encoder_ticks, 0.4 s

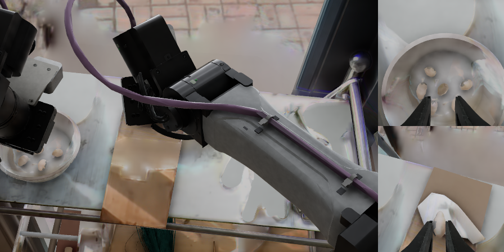R joints 37 124 112 -39 15 22, 482 -7 82, 64 15 -75, 17 -98 -4, 12. L joints -18 112 98 -56 1 3, 429 167 57, 32 -12 -94, -36 -93 -1, 21. Camera -6 2 714, 56 -8 -82, -5 -100 6
2464,3461,3322,1602,2224,2301,12,1840,3321,3160,1411,2055,2078,21

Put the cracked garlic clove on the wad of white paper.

2482,3544,3406,1492,2349,2492,6,1840,3321,3160,1411,2055,2078,22
